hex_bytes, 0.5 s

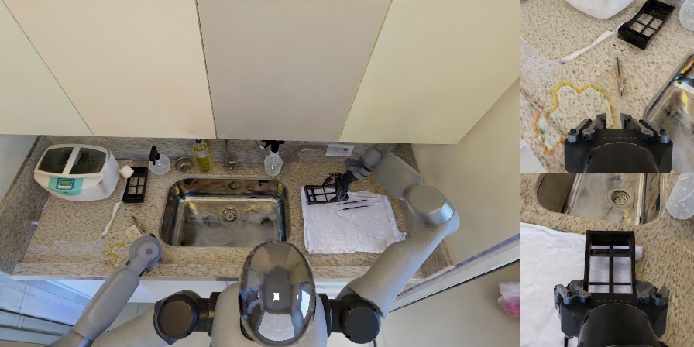R 318 1135 648, -49 87 -4, -14 -3 99, 86. L -435 1132 419, -36 83 43, 76 0 65, 25. Camera 1183, 2 83 55, 100 -2 0

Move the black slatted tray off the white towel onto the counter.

850B8386F7367F591936F800800800800800800C3E
